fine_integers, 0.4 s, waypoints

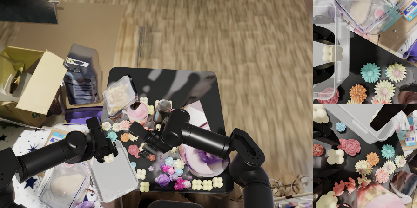R 435 111 35, 15 33 -93, 91 -41 0, 62. L 383 272 33, 1 0 -100, 48 -88 1, 44. Camera 59 42 1137, 49 2 -87, 5 -100 1
43478,11052,3508,-24379,-15760,-4672,6150,38278,27201,3260,30384,7748,58,4383

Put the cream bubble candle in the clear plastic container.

43447,11010,3435,-24388,-15777,-4655,5903,38283,27196,3270,30378,7764,63,3137
